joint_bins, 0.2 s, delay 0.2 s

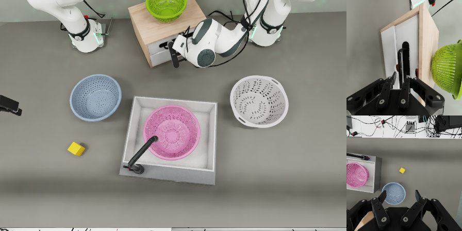R joints 12 12 -14 -80 4 91 -4, 616 -519 439, -1 3 -100, 4 -100 -3, 89. L joints -27 19 -28 -127 -46 120 46, 135 32 149, -71 -27 -65, -61 -23 76, 28. Camera 843 23 1026, -34 -3 -94, 1 100 -4

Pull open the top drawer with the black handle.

128 128 128 128 128 128 128 255 128 128 128 128 128 127 128 76
